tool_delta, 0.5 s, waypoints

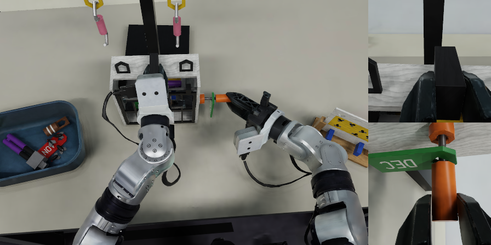R 98 615 331, -73 19 66, -3 -97 24, 17. L -56 527 348, -4 6 100, 100 0 4, 16. Camera 709, 0 91 41, 100 0 0

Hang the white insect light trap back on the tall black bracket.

R521501516499503501483 L500505499498499499484
